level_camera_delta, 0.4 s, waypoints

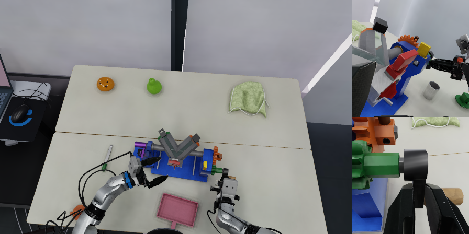R 192 985 258, 16 38 91, 98 3 -18, 11. L -49 899 270, 93 -3 37, 33 -36 -87, 81. Camera 1109, 0 88 47, 100 0 0

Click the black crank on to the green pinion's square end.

R489497501501495502489 L500500500500500500501
